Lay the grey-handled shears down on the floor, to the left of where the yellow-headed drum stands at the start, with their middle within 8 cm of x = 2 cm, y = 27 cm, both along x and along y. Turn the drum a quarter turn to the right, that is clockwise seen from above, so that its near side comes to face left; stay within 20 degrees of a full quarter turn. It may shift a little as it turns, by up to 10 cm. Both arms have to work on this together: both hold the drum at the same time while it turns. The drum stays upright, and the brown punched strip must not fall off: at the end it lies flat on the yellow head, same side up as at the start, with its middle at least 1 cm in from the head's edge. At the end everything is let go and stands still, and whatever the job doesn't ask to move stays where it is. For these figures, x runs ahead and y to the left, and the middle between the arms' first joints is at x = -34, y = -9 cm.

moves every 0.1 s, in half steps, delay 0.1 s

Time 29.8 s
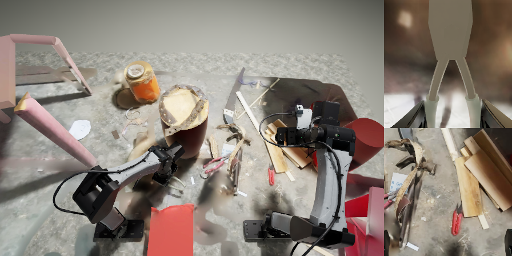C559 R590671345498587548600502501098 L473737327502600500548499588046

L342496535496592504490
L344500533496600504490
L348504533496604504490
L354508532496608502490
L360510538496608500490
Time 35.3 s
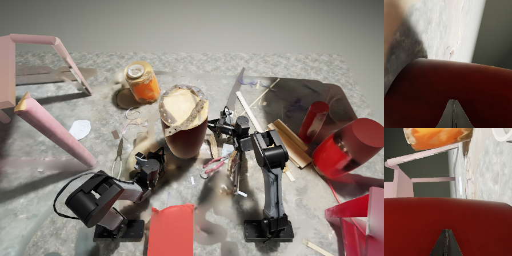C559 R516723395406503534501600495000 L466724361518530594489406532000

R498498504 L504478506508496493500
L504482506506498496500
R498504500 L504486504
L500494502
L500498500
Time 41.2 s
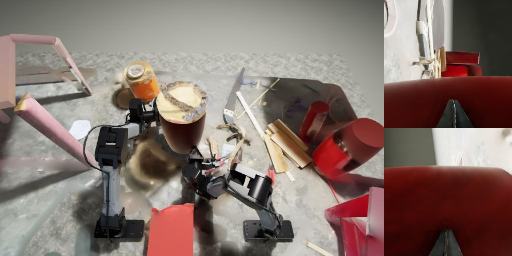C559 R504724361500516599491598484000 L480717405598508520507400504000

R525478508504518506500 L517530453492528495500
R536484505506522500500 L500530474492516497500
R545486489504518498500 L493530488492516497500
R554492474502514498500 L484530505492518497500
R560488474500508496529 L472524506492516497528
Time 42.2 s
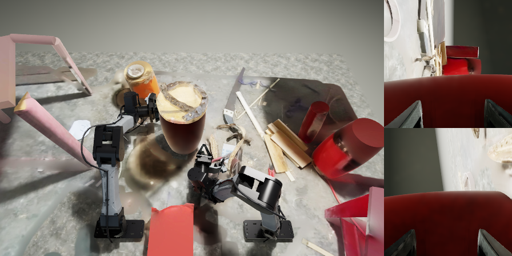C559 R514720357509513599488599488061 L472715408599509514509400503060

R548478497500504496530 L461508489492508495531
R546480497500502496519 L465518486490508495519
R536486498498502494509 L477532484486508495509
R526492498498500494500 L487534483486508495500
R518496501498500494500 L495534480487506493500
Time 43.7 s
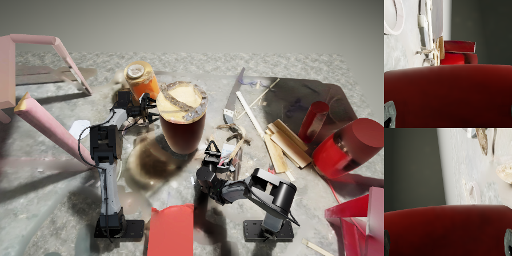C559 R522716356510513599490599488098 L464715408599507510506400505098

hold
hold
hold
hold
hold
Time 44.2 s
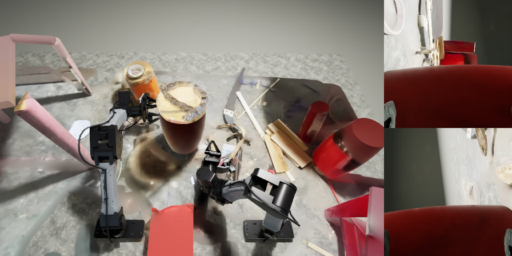C559 R522716356510513599490599488098 L464715408599507510506400505098

hold
hold
hold
hold
hold
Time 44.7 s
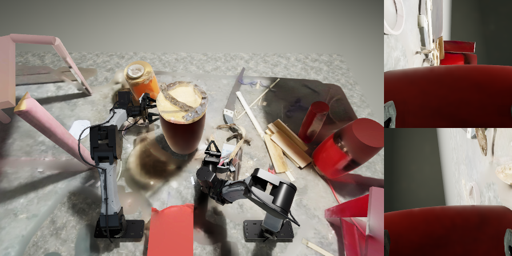C559 R522716356510513599490599488098 L464715408599507510506400506098

hold
hold
hold
hold
hold
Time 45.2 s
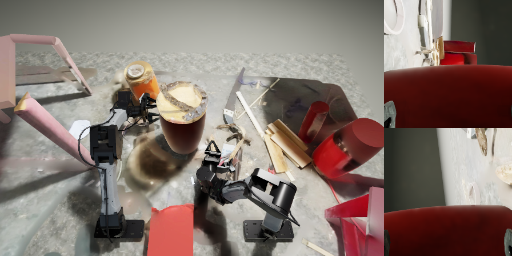C559 R522716356510513599490599488098 L464715408599507510506400506098

done
